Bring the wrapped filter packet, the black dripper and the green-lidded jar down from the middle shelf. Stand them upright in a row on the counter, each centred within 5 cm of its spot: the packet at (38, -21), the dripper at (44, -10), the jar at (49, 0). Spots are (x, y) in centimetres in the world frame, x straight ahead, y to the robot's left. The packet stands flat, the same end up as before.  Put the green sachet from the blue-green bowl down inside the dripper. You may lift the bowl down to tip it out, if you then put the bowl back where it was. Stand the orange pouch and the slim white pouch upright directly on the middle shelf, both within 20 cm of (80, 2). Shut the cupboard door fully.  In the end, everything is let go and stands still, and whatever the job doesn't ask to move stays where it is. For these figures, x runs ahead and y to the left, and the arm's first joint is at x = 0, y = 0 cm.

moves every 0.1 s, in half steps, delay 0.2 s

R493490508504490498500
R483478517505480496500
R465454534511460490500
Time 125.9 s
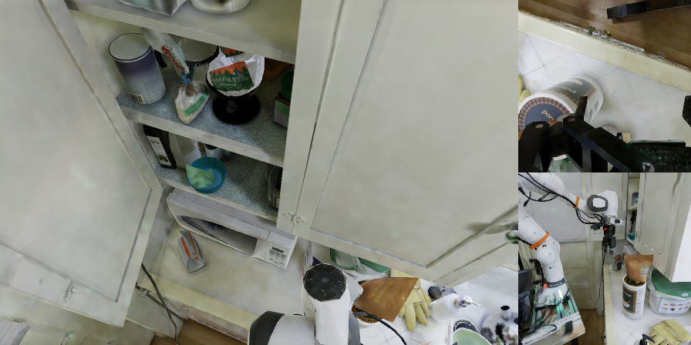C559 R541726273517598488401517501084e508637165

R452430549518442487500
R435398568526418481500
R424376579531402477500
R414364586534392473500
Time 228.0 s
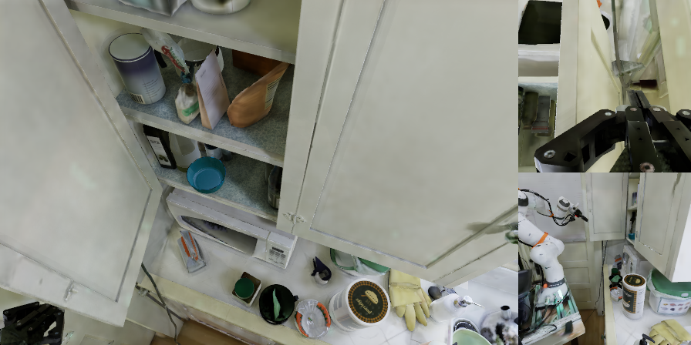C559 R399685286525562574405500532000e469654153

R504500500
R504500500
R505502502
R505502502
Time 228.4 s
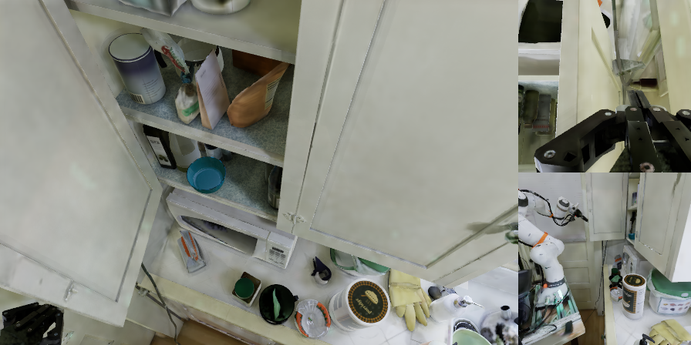C559 R399684285526562575405500532000e469655153

R503502501
hold
hold
hold
R508500498
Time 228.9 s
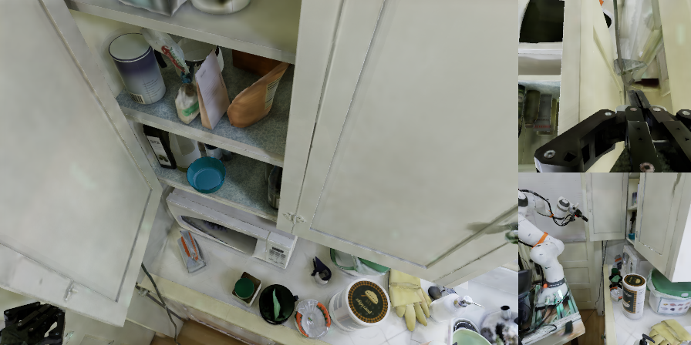C559 R400684286526562574405501533000e469655152

R517500499
R528500498
R532500498
R534500497
R535500499500494500500
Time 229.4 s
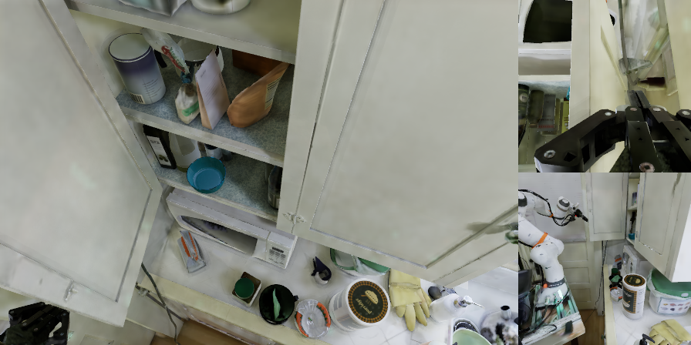C559 R403684285527562574406500534000e470655151

R555500501502494499500
R574500503501492497500
R611502506501494497500
R637502511501494497500
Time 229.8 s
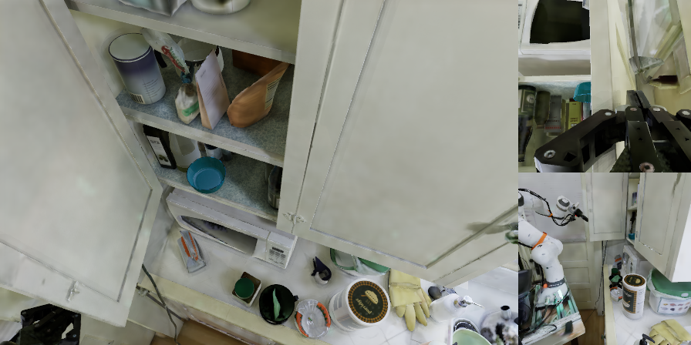C559 R408684285527562574406499535000e473654149

R661504520501494497500
R676504526503494497500
R680506540502494495500
R680508551502494495500
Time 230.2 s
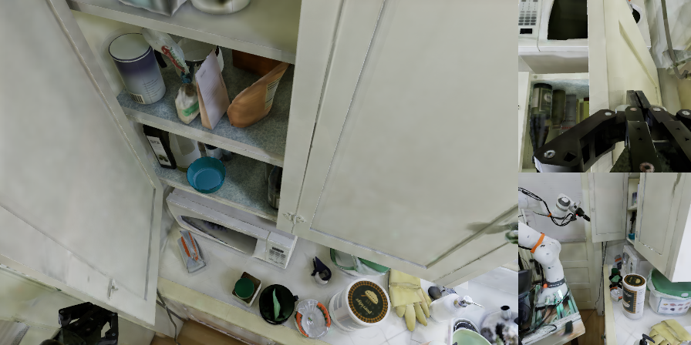C559 R429683286526563573406498535000e483655142

R673508563502494495500
R665510571502494495500
R655510582502492495500
R648508595499494494500
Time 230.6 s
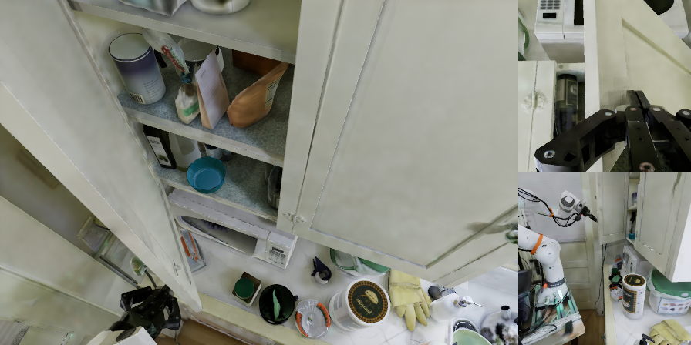C559 R457683294526562574406498535000e489656138

R640508611499494494500
R632508628497494495500
R618510644497494495500
R608510653496496495500
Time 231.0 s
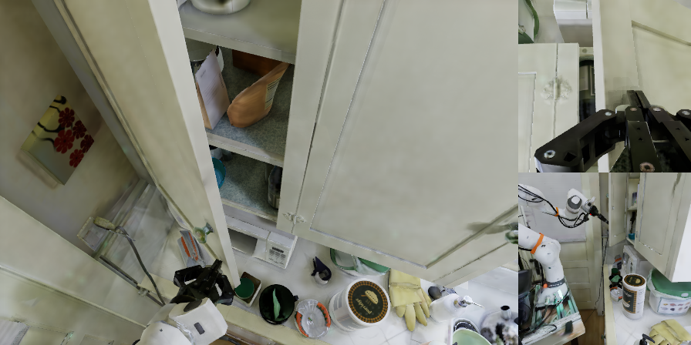C559 R481683306526561575406498534000e490652143

R586506652497496497500
R568502647497494497500
R550498631497494497500
R536498616497494497500
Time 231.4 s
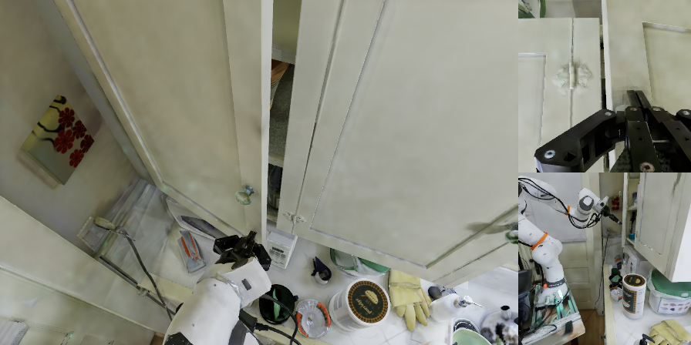C559 R498684323527561575406499535000e489643158

R521496594497494499500
R510496575499494498500
R504496556499494498500
R501496544500494496500
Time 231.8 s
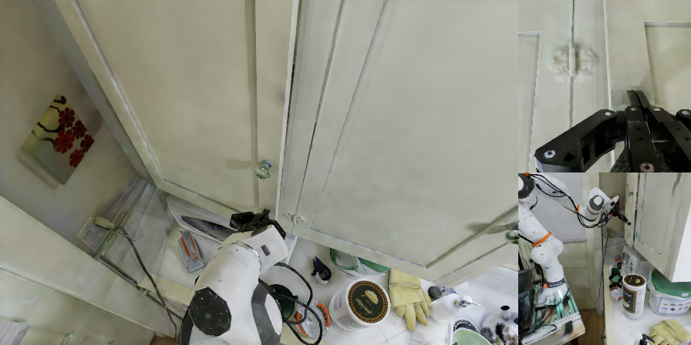C559 R505684336526562574406499534000e491637173

R498496538500494496500
R499496536500494496500
R499496536500494496500
R499498536500494496500
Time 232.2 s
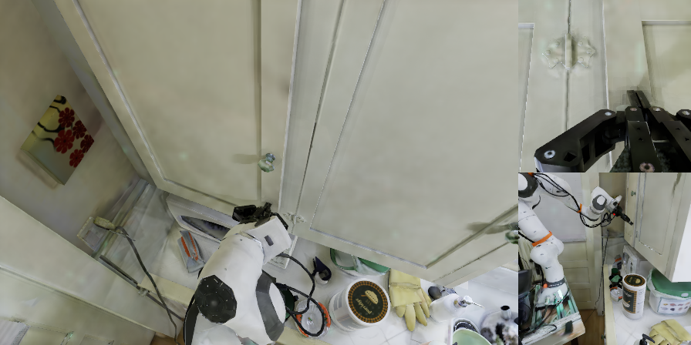C559 R506684339526562574406498534000e492636177

R499498536500496496500
R499498536
R498498534
R498498529
